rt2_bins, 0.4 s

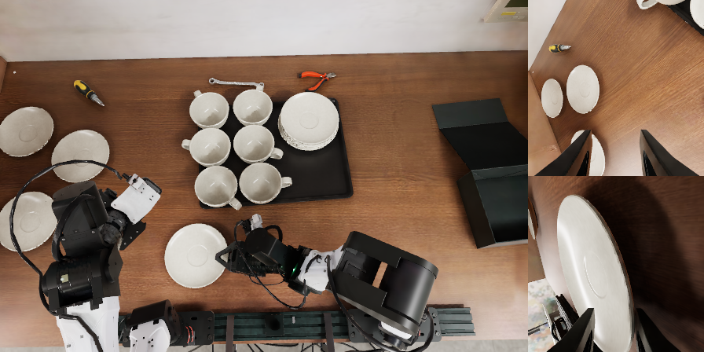R 154 130 29, 13 80 -59, -9 -58 -81, 29. L 237 310 240, 64 17 -75, -49 -66 -57, 36. Camera 31 24 920, 35 1 -94, -2 -100 -1

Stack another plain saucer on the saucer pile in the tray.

0 128 128 128 128 128 128 191 128 128 128 128 128 128 158
